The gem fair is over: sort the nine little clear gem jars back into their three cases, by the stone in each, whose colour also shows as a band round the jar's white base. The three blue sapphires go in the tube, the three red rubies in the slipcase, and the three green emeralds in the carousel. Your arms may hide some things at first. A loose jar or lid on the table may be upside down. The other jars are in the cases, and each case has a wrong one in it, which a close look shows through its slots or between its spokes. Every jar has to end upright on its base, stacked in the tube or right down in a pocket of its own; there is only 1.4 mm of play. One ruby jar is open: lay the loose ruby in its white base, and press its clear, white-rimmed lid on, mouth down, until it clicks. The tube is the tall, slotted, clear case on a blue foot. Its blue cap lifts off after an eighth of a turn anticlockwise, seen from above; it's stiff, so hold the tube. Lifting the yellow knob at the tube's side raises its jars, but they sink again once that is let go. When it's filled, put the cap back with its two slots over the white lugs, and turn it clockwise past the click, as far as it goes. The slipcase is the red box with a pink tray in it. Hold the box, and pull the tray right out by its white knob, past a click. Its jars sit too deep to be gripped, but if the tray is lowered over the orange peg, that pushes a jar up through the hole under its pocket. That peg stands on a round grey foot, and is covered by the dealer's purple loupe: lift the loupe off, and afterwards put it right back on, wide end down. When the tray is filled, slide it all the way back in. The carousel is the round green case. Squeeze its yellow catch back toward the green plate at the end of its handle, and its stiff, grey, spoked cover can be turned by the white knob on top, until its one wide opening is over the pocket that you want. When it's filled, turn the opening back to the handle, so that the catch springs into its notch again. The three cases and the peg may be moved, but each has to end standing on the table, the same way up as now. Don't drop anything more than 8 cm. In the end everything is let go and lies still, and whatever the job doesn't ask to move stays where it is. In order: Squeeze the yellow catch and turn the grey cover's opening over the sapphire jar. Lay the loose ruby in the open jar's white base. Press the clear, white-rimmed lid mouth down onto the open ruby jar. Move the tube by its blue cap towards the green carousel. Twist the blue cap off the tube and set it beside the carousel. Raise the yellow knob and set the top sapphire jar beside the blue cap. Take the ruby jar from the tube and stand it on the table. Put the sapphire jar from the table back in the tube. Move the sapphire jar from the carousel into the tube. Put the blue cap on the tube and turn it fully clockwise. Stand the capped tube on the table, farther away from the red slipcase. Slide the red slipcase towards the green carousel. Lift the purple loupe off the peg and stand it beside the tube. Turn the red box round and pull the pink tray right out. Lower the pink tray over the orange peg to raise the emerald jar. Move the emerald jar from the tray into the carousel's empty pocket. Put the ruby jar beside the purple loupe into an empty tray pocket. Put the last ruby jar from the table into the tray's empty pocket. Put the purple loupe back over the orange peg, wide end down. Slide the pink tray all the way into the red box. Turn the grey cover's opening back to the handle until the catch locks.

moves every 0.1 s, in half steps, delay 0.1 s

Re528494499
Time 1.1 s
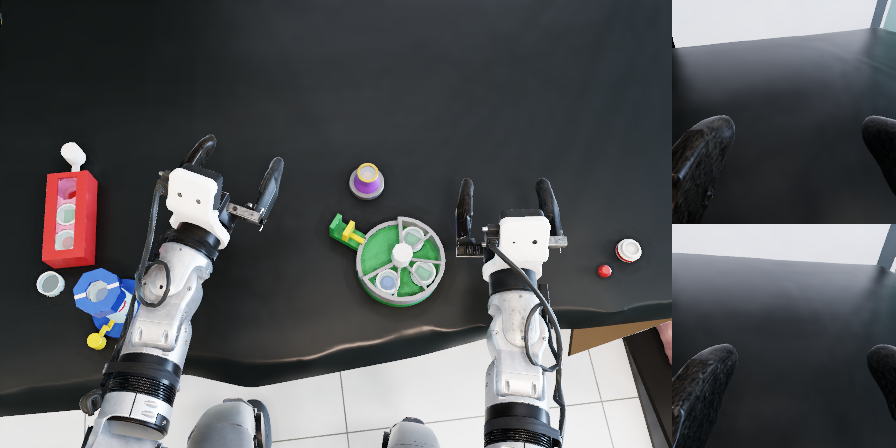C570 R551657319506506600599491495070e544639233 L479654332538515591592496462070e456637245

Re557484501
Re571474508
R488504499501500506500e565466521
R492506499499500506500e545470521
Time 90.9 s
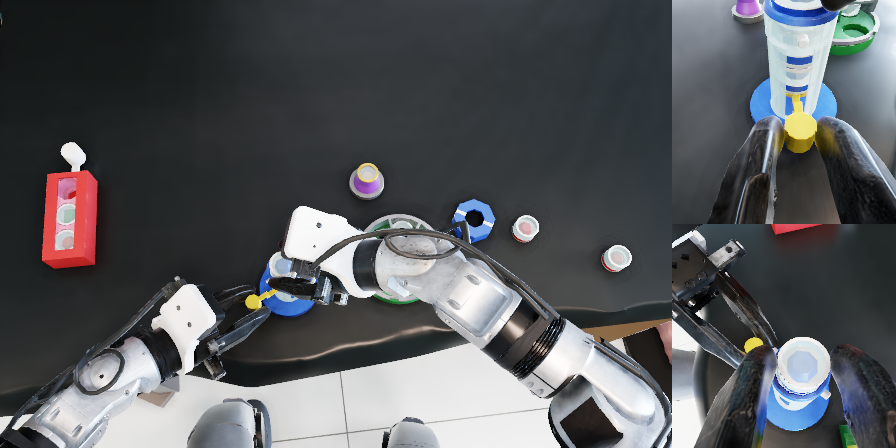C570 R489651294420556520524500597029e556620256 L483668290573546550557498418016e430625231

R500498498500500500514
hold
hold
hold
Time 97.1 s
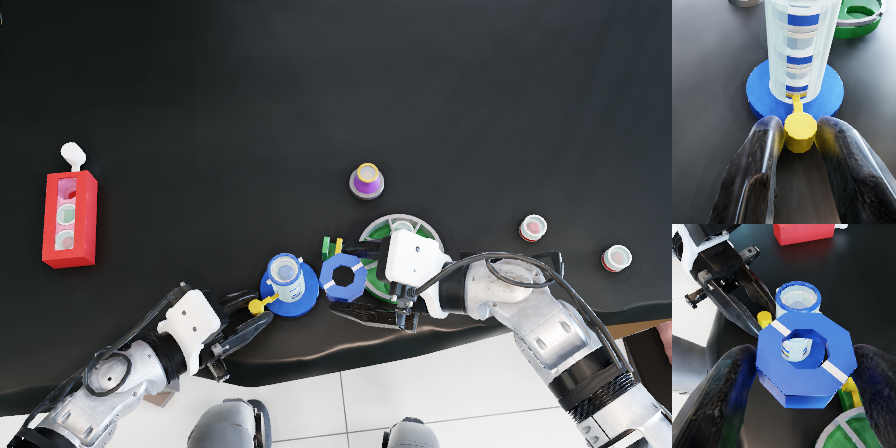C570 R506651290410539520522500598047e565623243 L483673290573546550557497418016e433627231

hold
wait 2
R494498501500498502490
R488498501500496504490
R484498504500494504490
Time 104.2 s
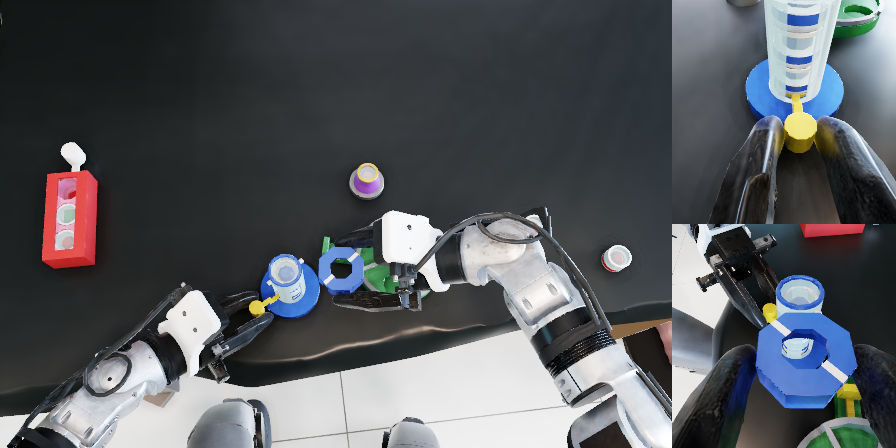C570 R506653293410542504505501600047e560622250 L483673289574546549557497418015e433628231

R510492501
R502490502
R500492502
R498492502
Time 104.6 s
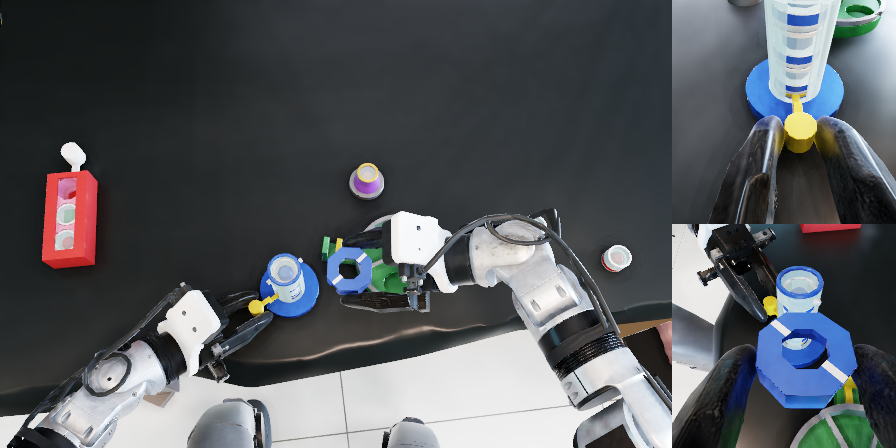C570 R507653292410543504505501600047e561622250 L483673290573546549557498418015e433628231

R500492504
R500492504
R500494502
R498494502
R498496502
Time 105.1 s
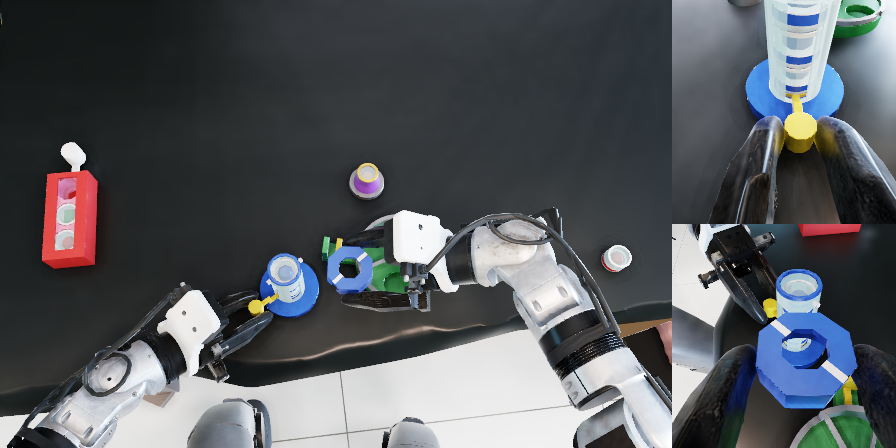C570 R508652293409542504505501600047e561622250 L483673290573546549557498418015e433628231

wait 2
R494498501500500502490
R488496501500502504490
R482496500501504506490
R482498500501504506490
R482500498499504506490
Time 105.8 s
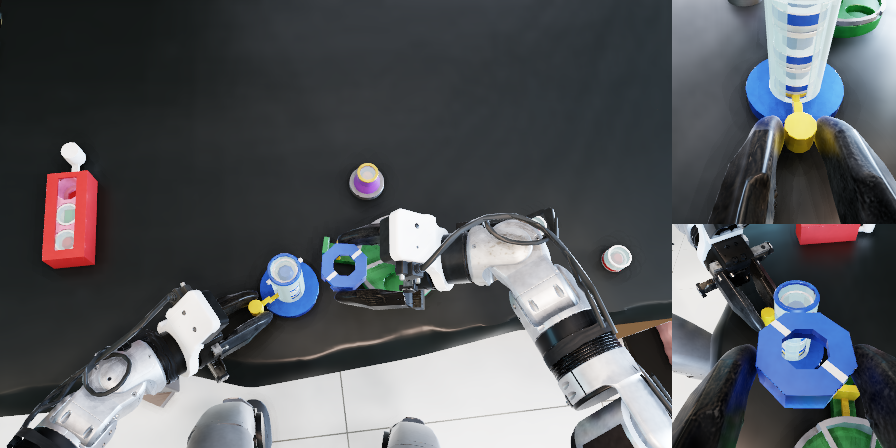C570 R505651293408539506506500600047e561623250 L483673290573547549557498418016e433628231

R482500498499504506490
R482500498499504506490
R488502497
R488502497498504504490
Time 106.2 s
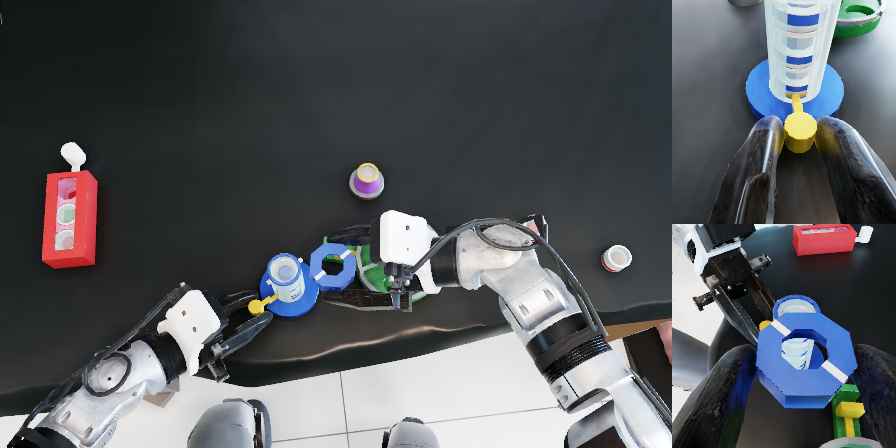C570 R502651293407536508508500600047e560624249 L483673290573547549557498418016e433628231

R486502498499504506490
R482500498499504506490
R482500498501504506490
R482500498501504506490
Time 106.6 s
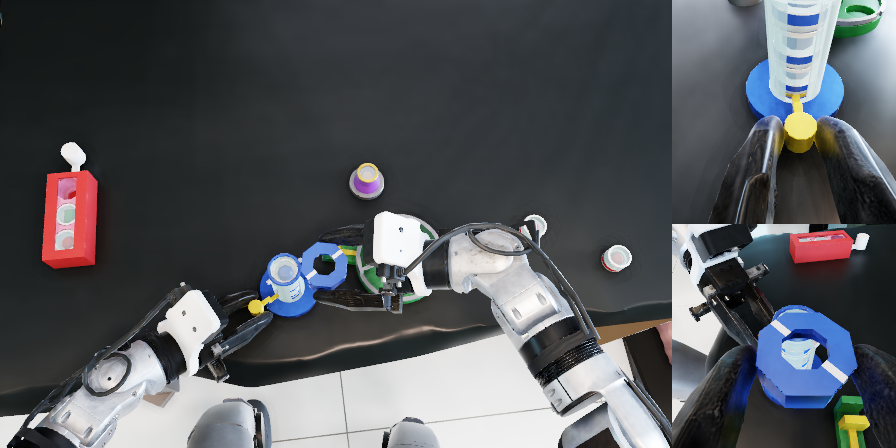C570 R500651293406533510511500599047e559625249 L483673290573547549557498418016e433628231

R482500498501504506490
R482500498501504506490
R486500498
R486500498500502504490
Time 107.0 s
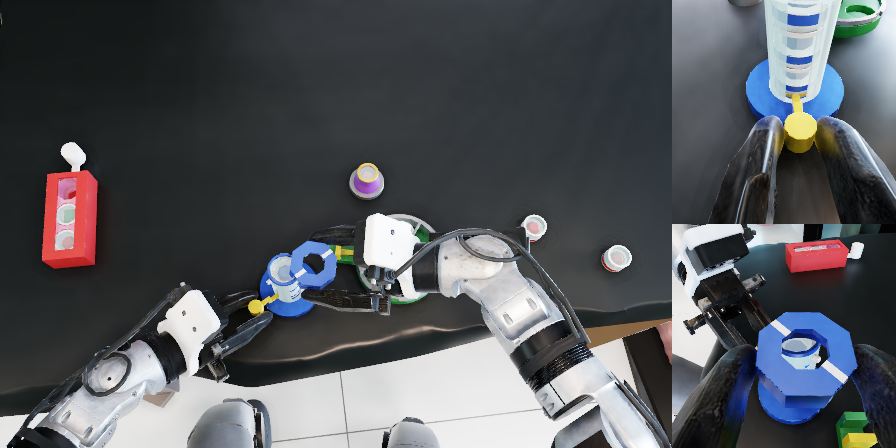C570 R497650293405529512513500599047e558626248 L483673290573547549557498418016e433628231

R483500496499504506490
R481500496499504506490
R481500496501504506490
R481500496501504506490
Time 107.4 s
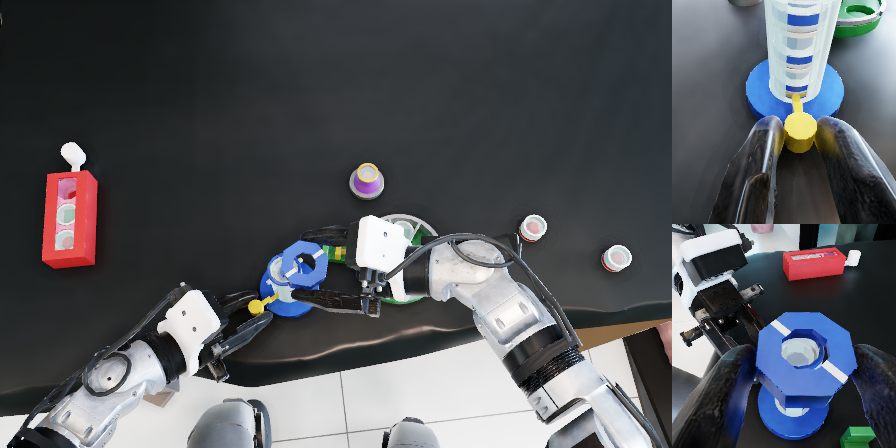C570 R495650293405526515515500599047e557627248 L483673290573547549557498418016e433628231

R481500496501504506490
R479500496501502506490
R485500496
R492508497
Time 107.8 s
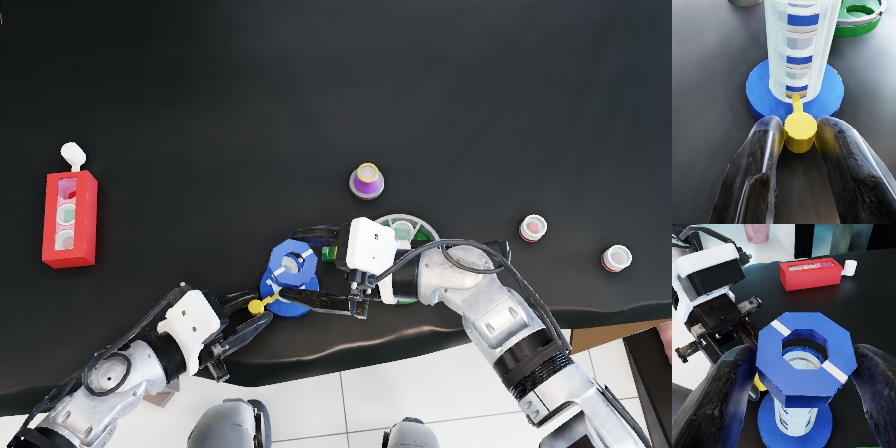C570 R492649293404522517517500599047e555629248 L483673290573547549557498418016e433628231

R498518496
R498522496
R497524494
R493522495
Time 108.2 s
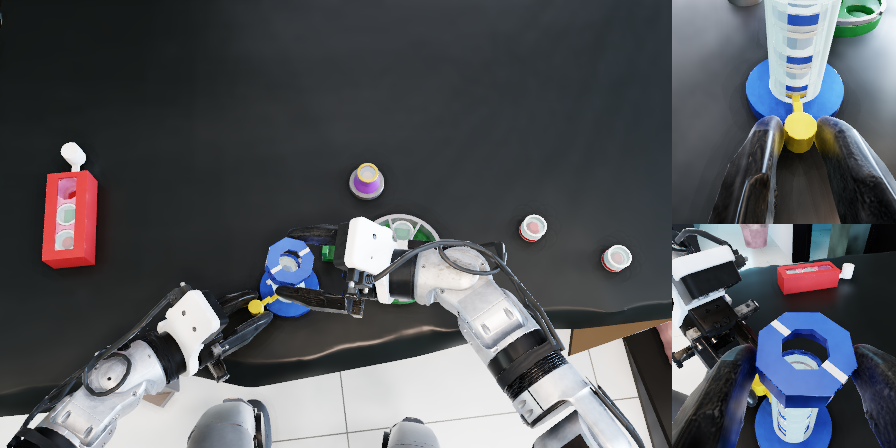C570 R492650294404521518519501598047e554629248 L483673290573547549557498418016e433628231

R489518493
R489518493499498492490
R493516493498498486490
R495518495496498480490
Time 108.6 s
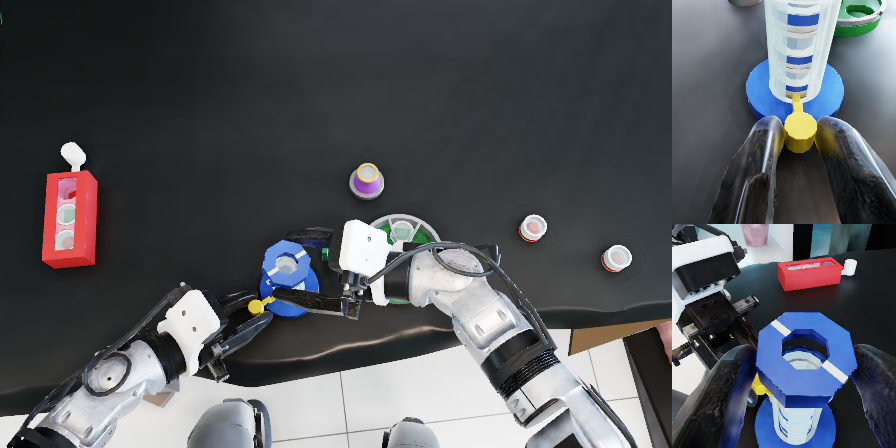C570 R491652294404523518518501598047e553629248 L483673290573547549557498418016e433628231

R495514495495498478490
R496516496495498478490
R496520496497498478490
R498522498498500482490
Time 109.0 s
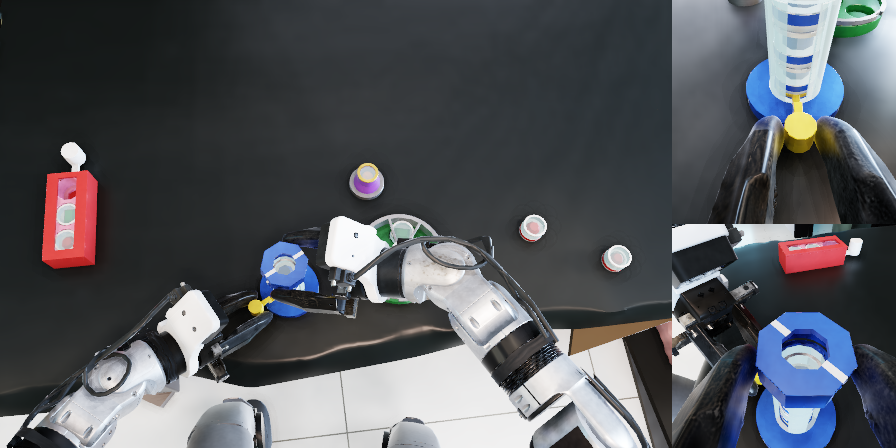C570 R490653294408535516518502598047e554628250 L483673290573547550557498418016e433627231

R498524498498500486490
R498520498499500490490
R498514496501498494490
R500510498
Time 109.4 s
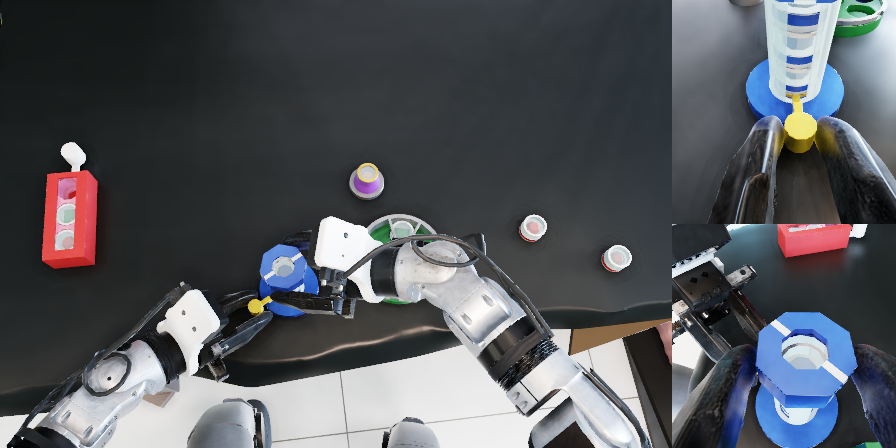C570 R490655294409539516518502598047e554627251 L483673290573547550557498418016e433627231

R500508498
R500506496
R498506498
R498504498
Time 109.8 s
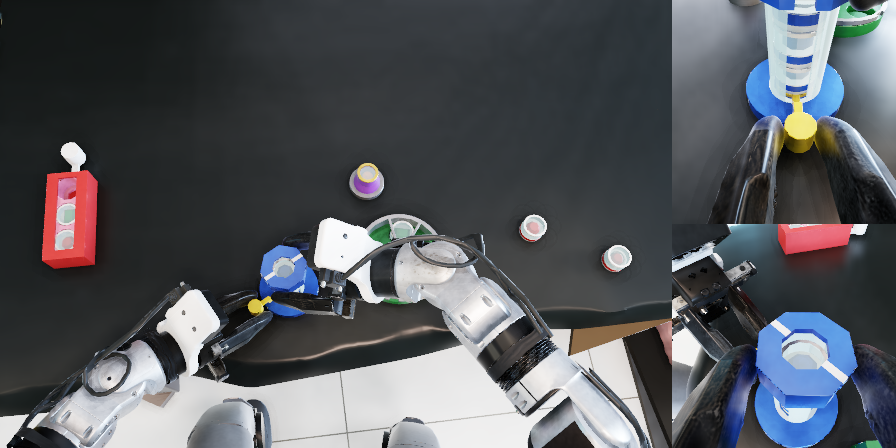C570 R490656294410540516518501598047e554627251 L483673290573547550557498418016e433627231

R500504498
R500504498
R500504498
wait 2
R500500498
R500498498
R500498500498518500490
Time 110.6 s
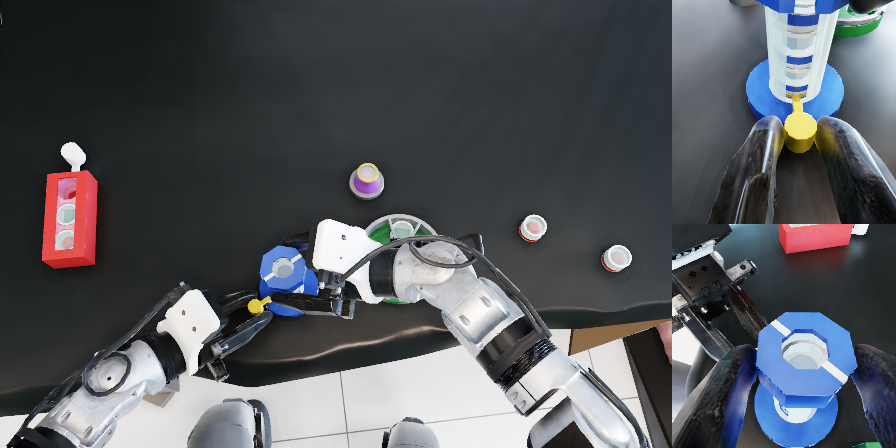C570 R490656294410540516517500598047e554628250 L483673290573547550557498418016e433627231

R500498500498534500490
R500498500498550500490
R502498502496560500490
R502498502498566500490
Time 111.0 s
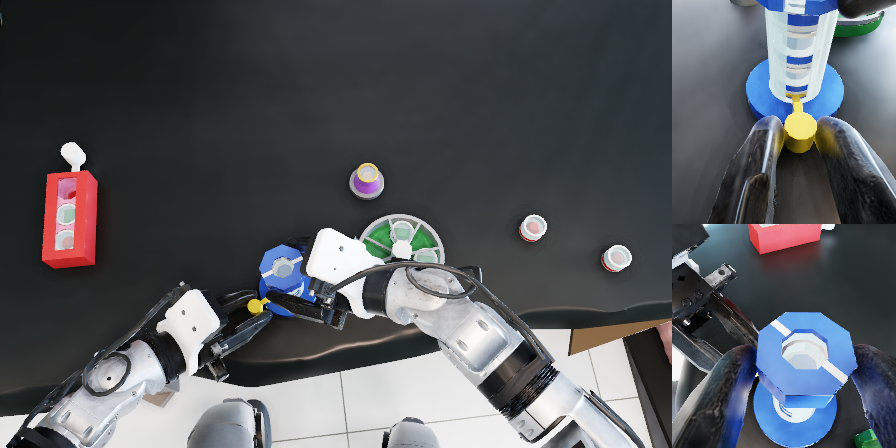C570 R489656294418540540543499590047e554631244 L483673290573547550557498418016e433627231

R504500502498570500490
R506500501498570500490
R506500501498566498490
R508500501498558496490
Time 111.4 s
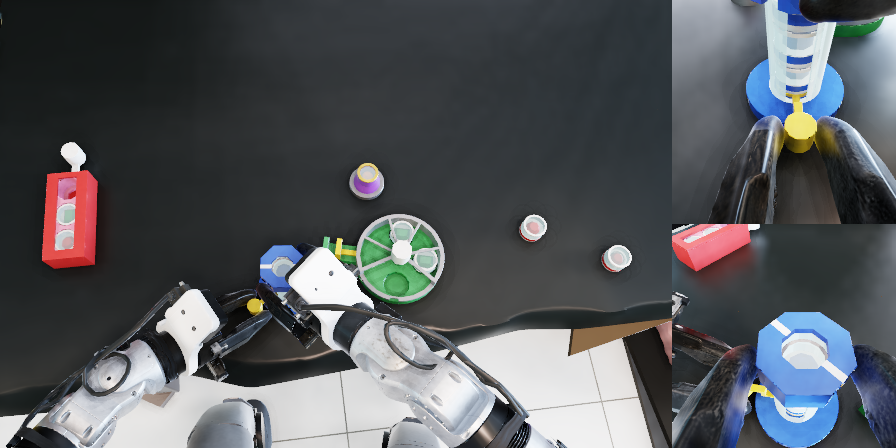C570 R489656294441541570577501564047e548637235 L483673290573547550558498418016e433627232

R506502499500550496490
R506502497502530498490 L504500498
R506502499502516498490 L507498493
R506502499502506498490 L509500491
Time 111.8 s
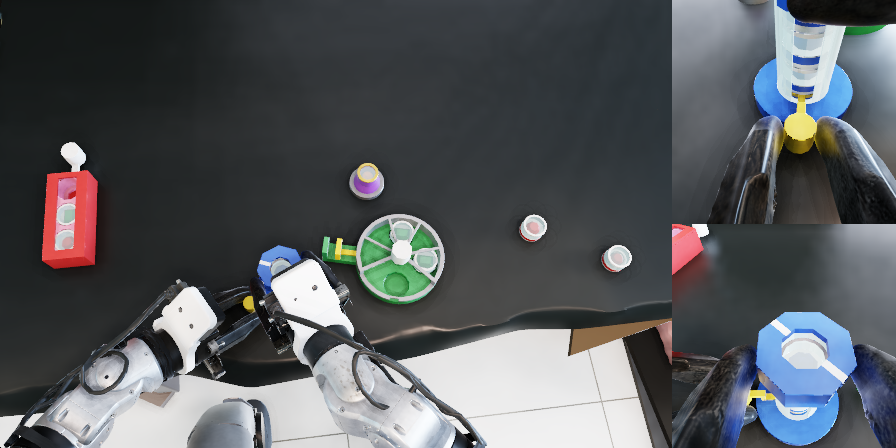C570 R488656294457542580588501547047e541640231 L482673291572547551558499419016e432627232

R504502500 L509500491
R504500500 L509500491
R504502500 L509500491
R504500500 L509500491
